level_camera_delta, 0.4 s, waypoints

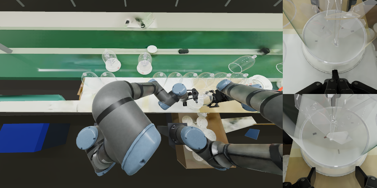R 547 739 195, -53 85 0, 0 0 100, 76. L 387 730 195, 53 85 0, 0 -1 -100, 0. Camera 755, 1 94 33, 100 -1 0

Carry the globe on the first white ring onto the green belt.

R498495501500500500499 L504496500500500500499
